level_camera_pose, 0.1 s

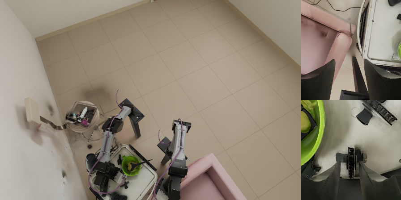R -238 1313 43, 44 87 -21, -43 0 -90, 30. L 71 1097 -58, -38 76 -53, -83 -3 56, 48. Camera 1342, 0 91 42, 100 0 0
R441828261544587479457500410030 L518774235462576447417497556048

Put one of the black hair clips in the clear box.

R440828260543587478456499410030
